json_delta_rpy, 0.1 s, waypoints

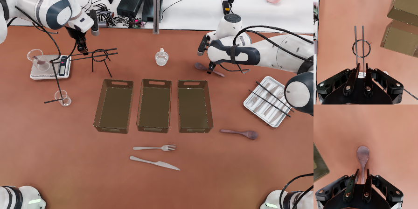R 693 -303 17, 0 1 -100, 92 -39 0, 30. L 665 341 178, 0 0 -100, -98 -22 0, 23. Camera -5 5 961, 45 -1 -89, 1 -100 2

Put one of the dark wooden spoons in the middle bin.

{"right": {"position": {"x": 2.9, "y": -0.1, "z": -11.4}, "rotation": {"roll": -0.3, "pitch": -0.8, "yaw": -1.1}, "grip": 0.33}, "left": {"position": {"x": 0.0, "y": 0.1, "z": 0.1}, "rotation": {"roll": -0.2, "pitch": -0.5, "yaw": 0.3}}}
